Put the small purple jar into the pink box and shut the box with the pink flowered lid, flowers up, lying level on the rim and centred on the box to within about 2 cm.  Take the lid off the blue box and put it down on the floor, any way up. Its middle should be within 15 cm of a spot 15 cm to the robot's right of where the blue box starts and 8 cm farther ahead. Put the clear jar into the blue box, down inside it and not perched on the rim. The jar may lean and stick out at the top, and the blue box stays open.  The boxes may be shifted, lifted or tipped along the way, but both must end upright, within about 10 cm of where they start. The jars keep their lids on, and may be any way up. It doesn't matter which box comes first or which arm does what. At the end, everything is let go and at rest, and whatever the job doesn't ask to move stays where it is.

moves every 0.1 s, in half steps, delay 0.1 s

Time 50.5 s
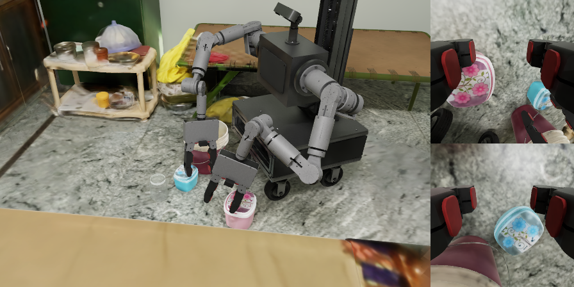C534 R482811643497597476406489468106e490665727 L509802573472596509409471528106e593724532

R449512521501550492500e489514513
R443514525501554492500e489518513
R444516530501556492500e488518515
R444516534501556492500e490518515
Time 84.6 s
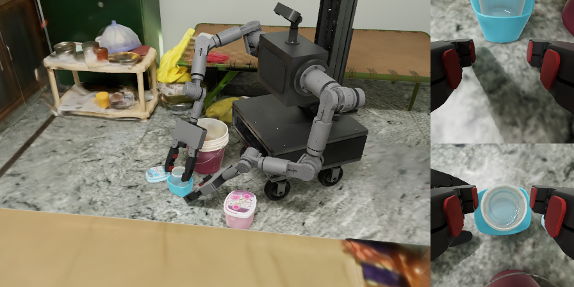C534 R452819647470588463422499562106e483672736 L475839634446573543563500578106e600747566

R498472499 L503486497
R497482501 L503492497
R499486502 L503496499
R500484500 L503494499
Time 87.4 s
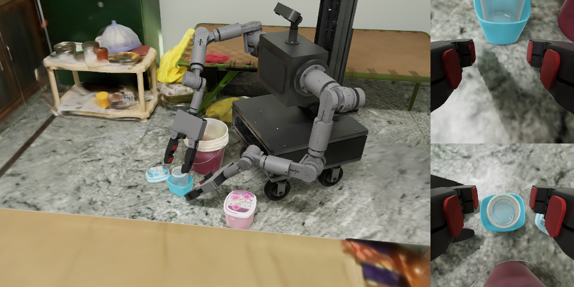C534 R452805647470588463422499562106e482663740 L477835633446573543563500578106e602747564

hold
hold
hold
hold
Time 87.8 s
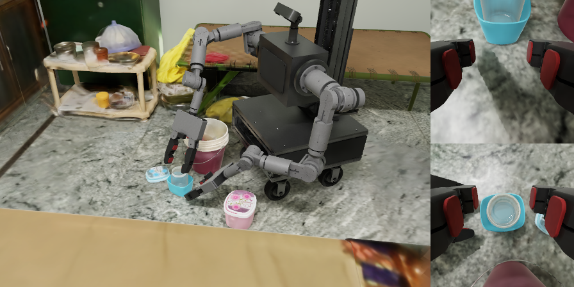C534 R452805647470588463422499562106e482663740 L477835633446573543563500578106e602747564

hold
hold
hold
hold
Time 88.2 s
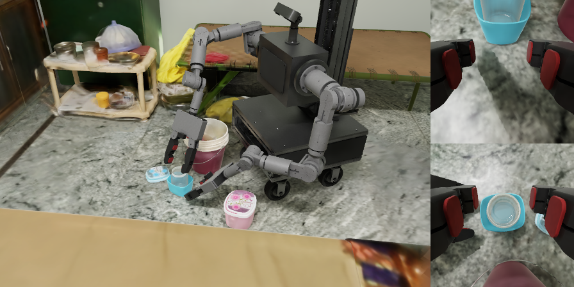C534 R452805647470588463422499562106e482663740 L477835633446573543563500578106e602747564

hold
hold
hold
hold
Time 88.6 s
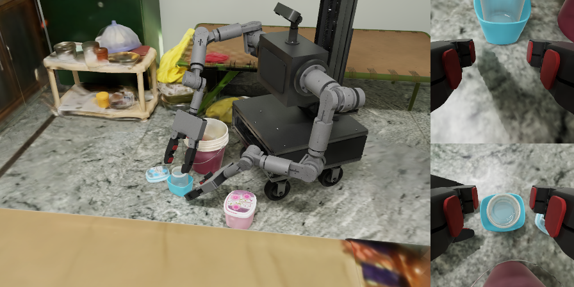C534 R452805647470588463422499562106e482663740 L477835633446573543563500578106e602747564

done
